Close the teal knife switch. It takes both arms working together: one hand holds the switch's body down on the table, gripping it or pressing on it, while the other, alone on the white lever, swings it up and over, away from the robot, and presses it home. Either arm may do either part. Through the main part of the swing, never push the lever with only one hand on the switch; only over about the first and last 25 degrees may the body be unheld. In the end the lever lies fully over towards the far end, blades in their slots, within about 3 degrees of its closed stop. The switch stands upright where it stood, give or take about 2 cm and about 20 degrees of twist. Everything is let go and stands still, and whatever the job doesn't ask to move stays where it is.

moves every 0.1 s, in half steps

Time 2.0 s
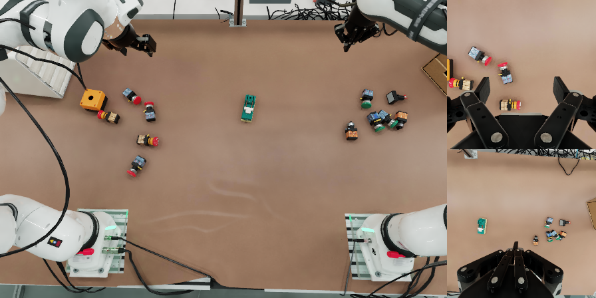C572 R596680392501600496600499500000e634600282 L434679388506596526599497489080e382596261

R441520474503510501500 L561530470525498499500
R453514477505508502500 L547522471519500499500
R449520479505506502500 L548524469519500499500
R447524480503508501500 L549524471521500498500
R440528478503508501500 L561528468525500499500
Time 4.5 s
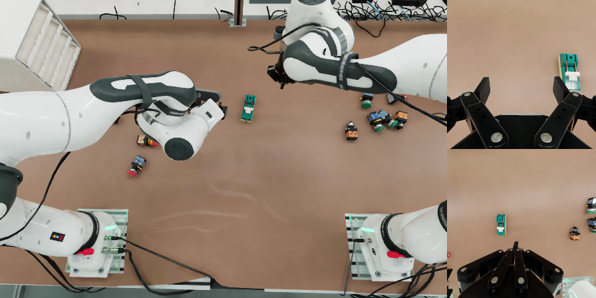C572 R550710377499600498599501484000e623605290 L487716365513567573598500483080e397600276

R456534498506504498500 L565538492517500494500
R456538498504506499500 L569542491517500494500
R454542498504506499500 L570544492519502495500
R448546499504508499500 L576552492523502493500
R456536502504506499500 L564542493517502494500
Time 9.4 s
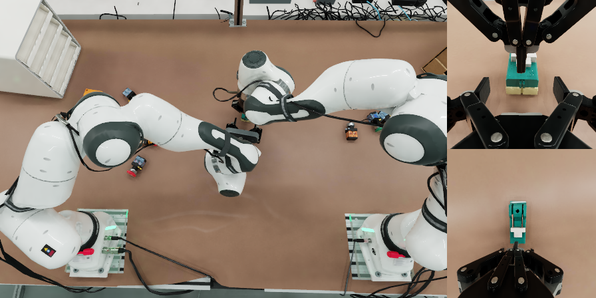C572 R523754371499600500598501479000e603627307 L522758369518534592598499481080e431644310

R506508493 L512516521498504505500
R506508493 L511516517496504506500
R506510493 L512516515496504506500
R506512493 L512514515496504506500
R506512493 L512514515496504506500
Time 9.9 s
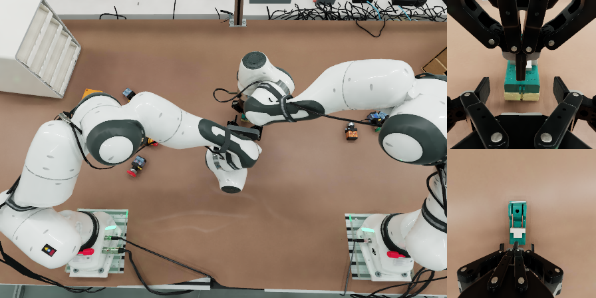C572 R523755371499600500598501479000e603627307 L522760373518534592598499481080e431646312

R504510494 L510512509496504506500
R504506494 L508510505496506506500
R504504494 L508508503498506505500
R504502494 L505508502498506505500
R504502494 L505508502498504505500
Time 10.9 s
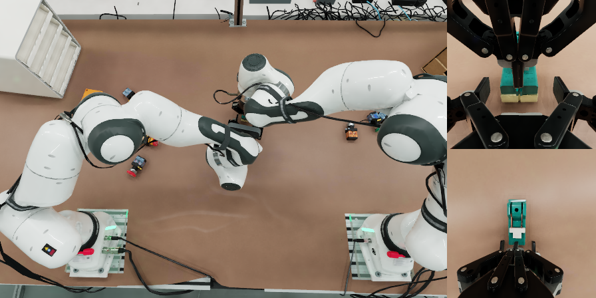C572 R523757370500600500598501479000e603628307 L524761374519536591598501479080e431647313

R504496499
R504494499
R502494499
R502494499
R502494499
R502494499
R502494499
R504496499
R504498499
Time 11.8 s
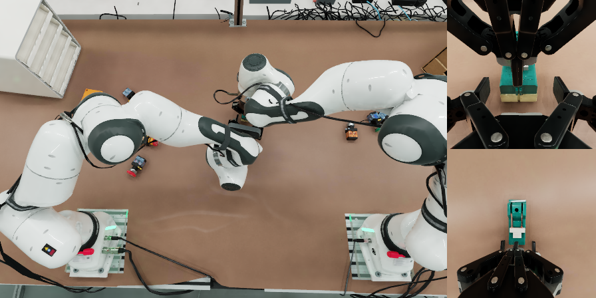C572 R523756370499600501598501479000e603627307 L524761374519536591598501479080e431647313

R503500497
hold
hold
hold
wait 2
R503504501 L496498500499500498460
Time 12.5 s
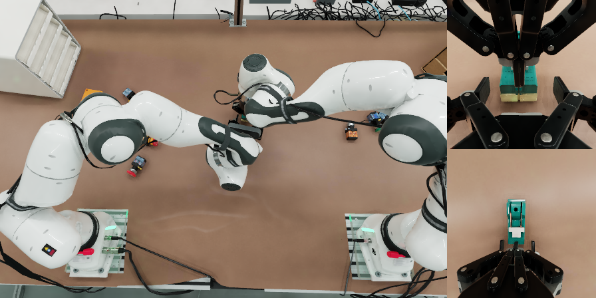C572 R523756370500600500598500479000e603627307 L524761374519536591598501479080e431647312

R506506500 L492498501499500498460
R506510498 L492500501499500498460
R504510499 L493504498497500499460
R501510502 L494508496497500499460
R498510505 L493514494496500500460
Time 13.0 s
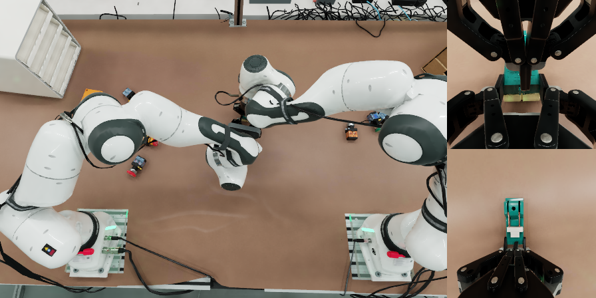C572 R524757369500600500598500479000e603627307 L523761374519536591598501479046e431647312

R498510507 L493524492492500501460
R497512510 L492532490489500500490
R498512511 L493538488487500501490
R498512511 L492544486487500501490
R498512511 L492546486485500501490
R497512514 L492550486485500501490
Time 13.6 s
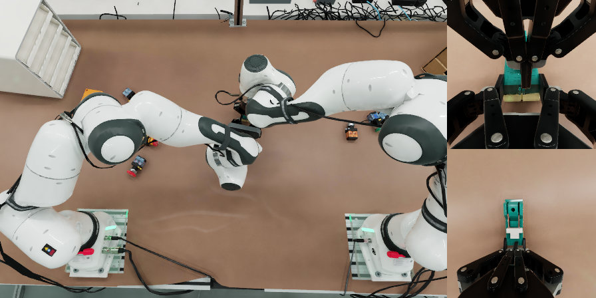C572 R525757370500600500598500479000e603627307 L523762374519536591598501479046e431647312

R497512514 L492554484484500502490
R498510516 L492554484484500502490
R496510517 L492554484484500502490e491524521
R496506517 L492554484484500502490e491524521
R496504519 L492554484484500502490
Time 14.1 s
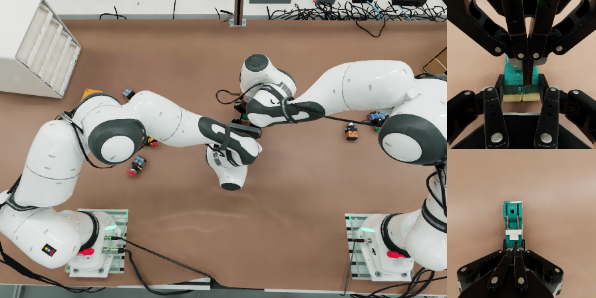C572 R525757371500600501598500478000e603627307 L523762374519536591598501479046e431647312

R494504517 L492554484484500502490
R493504516 L492554484484500502490
R492504514 L492554484484500502490
R492504512 L492554484484498502490
R490504512 L492554484484498502490
R490504512 L492554484484498502490
R491506510 L492554484484498502490
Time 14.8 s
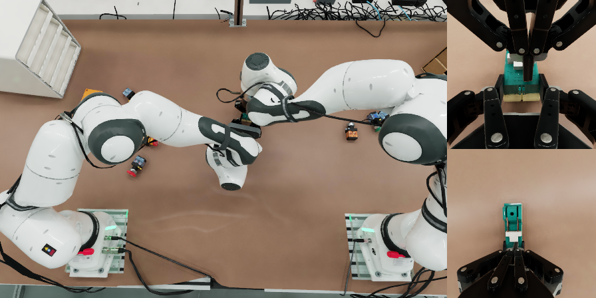C572 R526757372500600501598500478000e603627307 L523762374519536591598502479046e431647312

R490506508 L492554484484498502490
R492506507 L492554484484498502490
R492504507 L492554484484498502490
R496504506 L492554484484498502490
R497504508 L492554484484498502490
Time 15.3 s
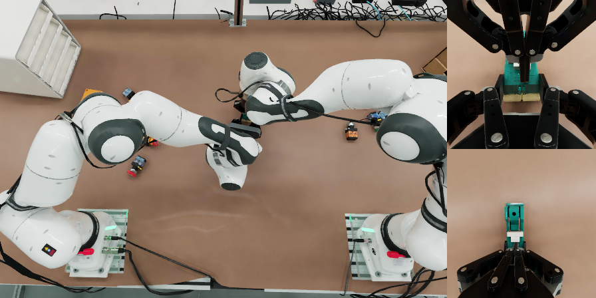C572 R525757372500600500598500479000e603628308 L523762374519536591598502479046e431647313

R498504507 L492554484484498502490
R498504507 L492554484484498502490
R495498510 L490556480484498502490
R494492513 L490558474483498500490
R495486515 L490562474481498501490
R495482515 L489564472481498501490
R496474517 L489564472481498501490
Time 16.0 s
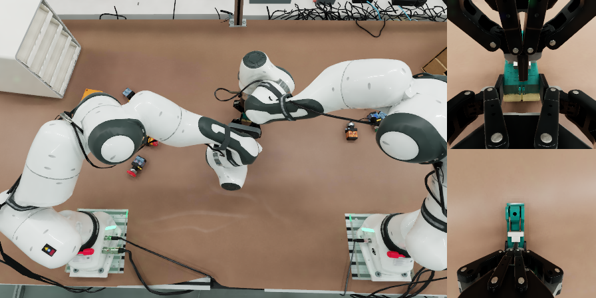C572 R525757372501600499598499480000e603629308 L523762374519536591598502479046e431647313

R497470520 L489564472481498501490
R500466522 L489564472481498501490
R501464525 L489564472481498501490
R504460528 L489564472481500501490
R506458532 L489564472481500501490
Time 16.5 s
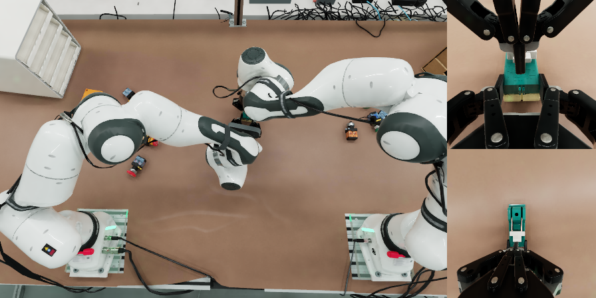C572 R524754373501600499598498480000e603629308 L523762374519536591598501479046e431647313

R507456536 L489564472482500503490
R509456539 L490564469482500503490
R511458545 L490564469482500503490
R512462549 L490564468482500503490
R513470557 L490564468482500503490
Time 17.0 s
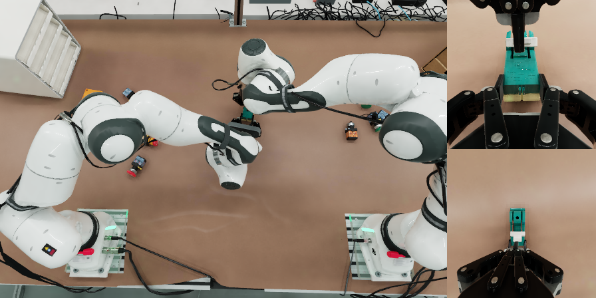C572 R524748376502600498598498480000e604628308 L523762375519536591598501479046e430647313

R515478561 L490564468482500503490
R514488565 L490564468482500503490
R516498569 L490564468482500503490
R515512567 L490564468482500503490
R513526555 L490564468482500503490
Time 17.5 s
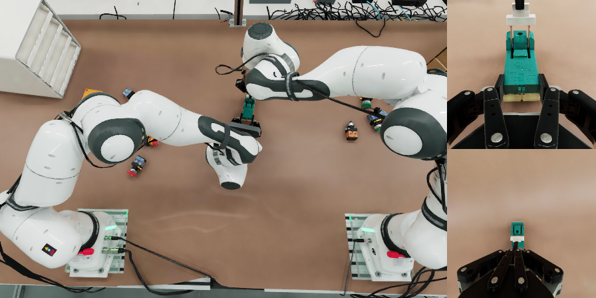C572 R527743388500600501598501480000e606629310 L523762375519536591598501479046e430647313

R508536544 L490564468482500503490
R502532538 L490564468482500503490
R497524536 L490564468482500503490
R497518531 L490564468482500503490
R497514527 L490564468482500503490
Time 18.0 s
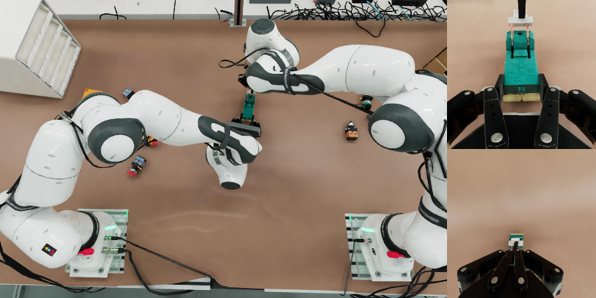C572 R529749397499600501598501479000e605636315 L523762375519536591598501479046e430647313

R497516520 L490564468482500503490
R496516512 L490564468482500503490
R494518507 L490564468482500503490
R494518500 L490556469484500502490
R493518494 L491548471485500501490e489524521
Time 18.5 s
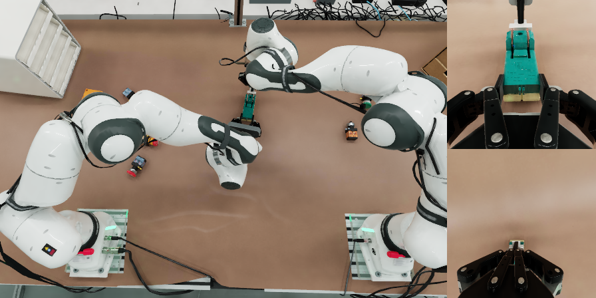C572 R530753401499600501598501479000e604641317 L523762375519536591598501479046e430647313

R495514491 L492540473487500501490e488520520
R495510491 L493534475489500500490
R495514491 L491528478491500499490
R495516491 L491526478493500498490
R495522491 L492520479496500500490
R495528491 L493514481
R495528491 L493514481
R495526491 L493514481
R495526491 L493514481
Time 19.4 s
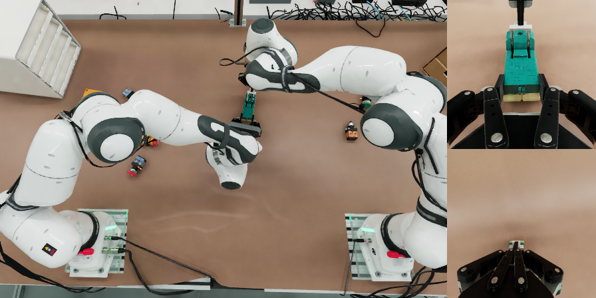C572 R530754401499600501598501479000e604642318 L523762375519537591598501479046e430648313

R495526491 L493514481
R495526491 L493514481
R494526490 L493514481
R494526490 L493514481
R494526490 L493514481
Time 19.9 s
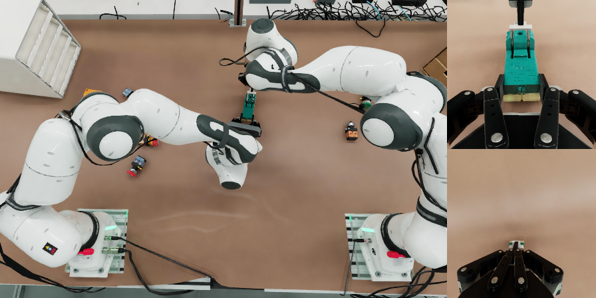C572 R530754401499600501598501479000e604642318 L523762375519537591598501479046e429648314

R494526490 L493514481
R498504494497500499540 L496504491498500501540
R502482499500500500540 L499496498500500500540
R501464497500500500540 L498490488500500500540
R501446491498500501540 L495484481500500500534
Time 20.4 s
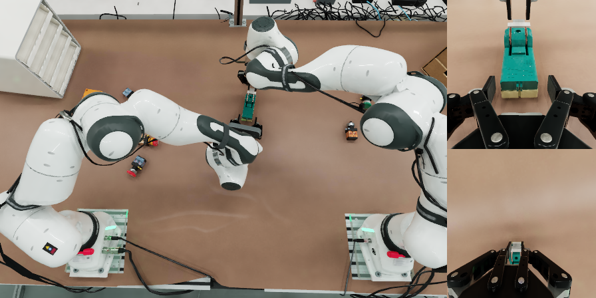C572 R530752403499600501598501479034e604641318 L524762373520538591598501479074e429648314

R498432479497500499540 L486468463500500500521
R496422467497500499540 L478452448503498501508
R492420456497500499536 L469436437
R490422446496500500523 L463422433
R490428435496500500510 L459412432
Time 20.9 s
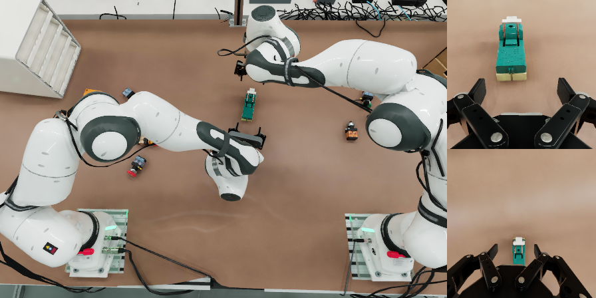C572 R529741403499600502598501480089e605637316 L525758362521538590597501477089e429644312

R492434428 L456406436503494501500
R496454433 L459424460504494499500
R501470442 L461444483504494499500
R504482449496504500500 L462464502502494499500
R504490455496506500500 L465478509502492499500
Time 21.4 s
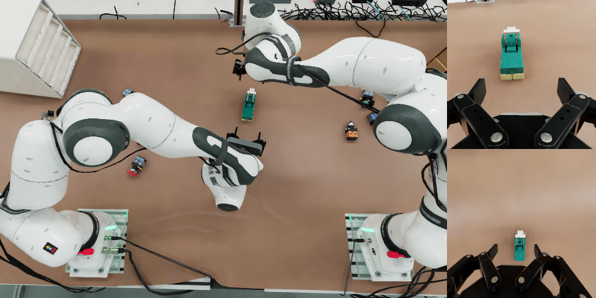C572 R527736399499600502598501482089e605633313 L523750354522538590597502476089e427636308

R503490458496506500500 L469482510501492497500
R504488460496506500500 L473482508501492497500
R503488464 L479480506501494497500
R508494471 L486480503
R509504479 L492486501
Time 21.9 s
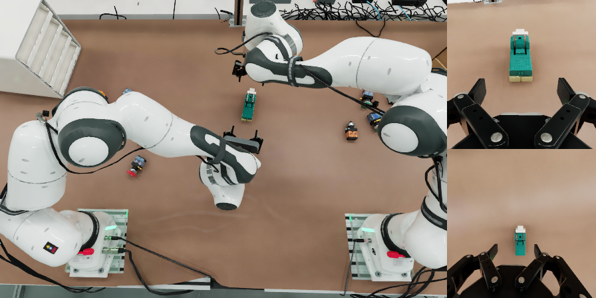C572 R527733395498600501598502479089e606630311 L520748355519537591598501479089e426634308

R510510488 L498494501
R505512496
R499510503 L503506501
R496506506 L503508501
R492502507 L503506501
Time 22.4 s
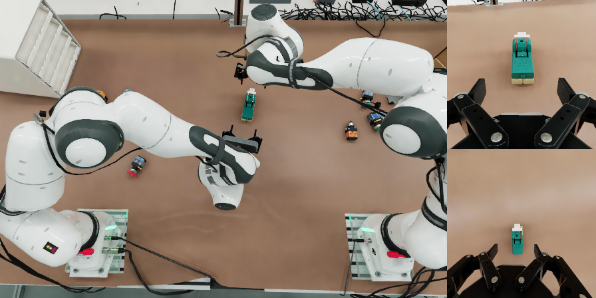C572 R529734393500600500598500479089e606629310 L519747356519537591598501479089e426633307

R491502505 L504506500
R493502505 L506506498
R493502505 L506506498
R495502504 L506506498
R495504504 L506506498
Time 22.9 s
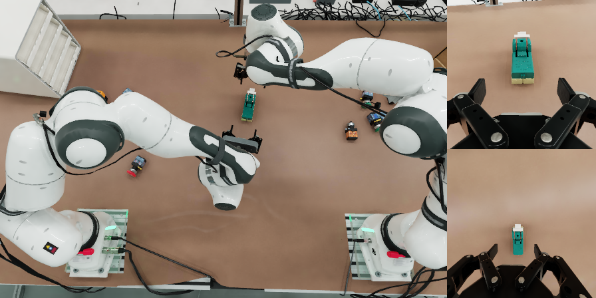C572 R528734393500600500598500479089e606629310 L519747355519537591598501479089e426633307

R495504504 L504504500
R495504504 L504504500
R495502504 L503504503
R495502504 L503504503
R495500504 L505504502
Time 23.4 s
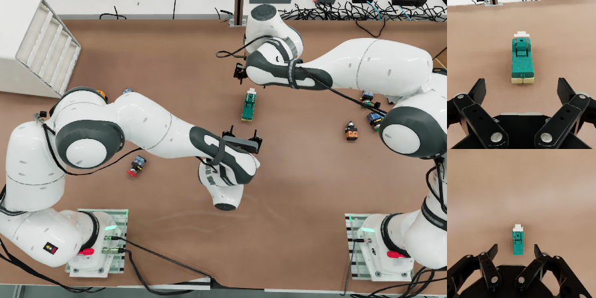C572 R528734393500600500598501479089e606629310 L519747355519537591598501479089e426633307

R497500503 L504504500
L504502500
L504502500
L504500500
hold
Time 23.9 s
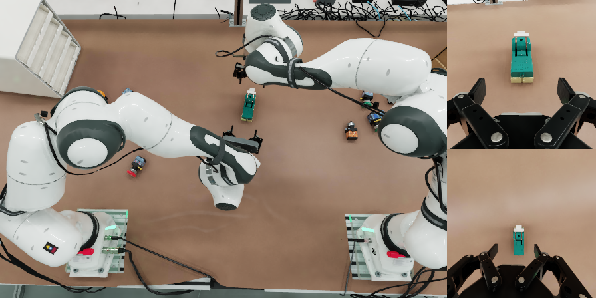C572 R528734394499600500598501479089e606630311 L519747355519537591598501479089e426633307

hold
hold
hold
hold
hold
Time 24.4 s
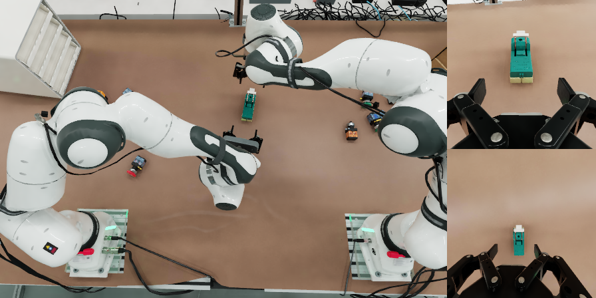C572 R528734394499600500598501479089e606630311 L519747355519537591598501479089e426634307

hold
hold
hold
hold
hold
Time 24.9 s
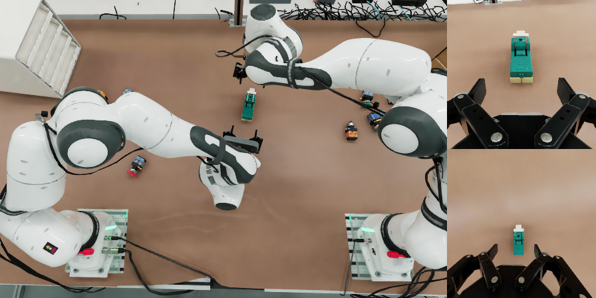C572 R528734394499600500598501479089e606630311 L519747355519537591598501479089e426634307

hold
hold
hold
hold
hold
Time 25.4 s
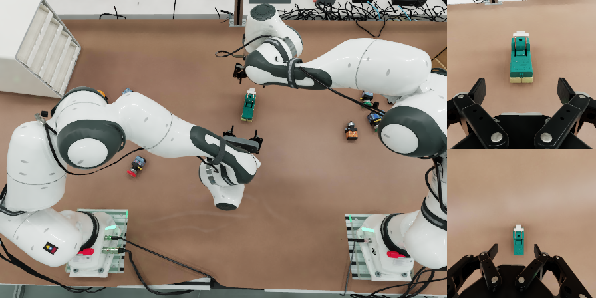C572 R528734394499600500598501479089e606630311 L519747355519537591598501479089e426634307

done
